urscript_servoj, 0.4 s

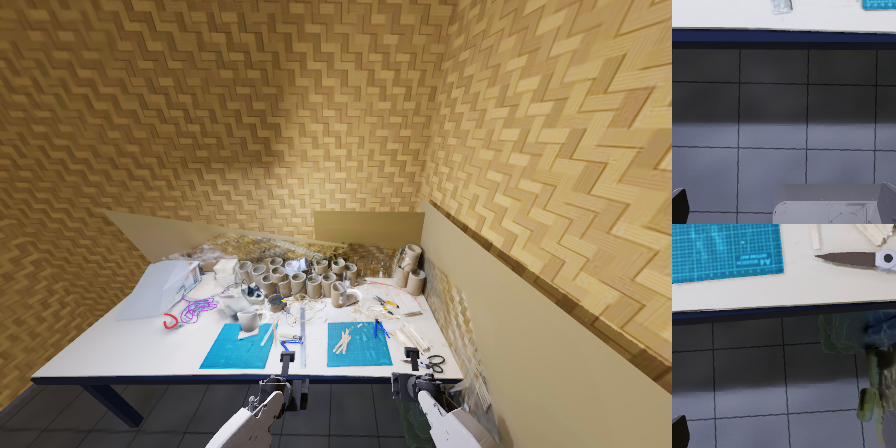R joints 9 -20 19 108 -55 -52 -48, 480 -187 195, 51 -5 -86, -7 -100 1, 89. L joints -9 33 -21 -116 78 54 -59, 442 213 229, 42 0 -91, 0 -100 0, 89. Torso joints -132. Base. Head 0 27. Camera 148 60 973, 89 0 -45, 0 -100 -1
servoj([0.1560, -0.3539, 0.3301, 1.8872, -0.9583, -0.9035, -0.8390]) # right
rq_move(2) # right
servoj([-0.1527, 0.5684, -0.3645, -2.0231, 1.3548, 0.9444, -1.0353]) # left
rq_move(3) # left
set_torso([-0.132])
set_base([0.000, 0.000, 0.0000])
set_head([0.0000, 0.4659])

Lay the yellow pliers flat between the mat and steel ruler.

set_base([0.017, 0.011, 0.0000])
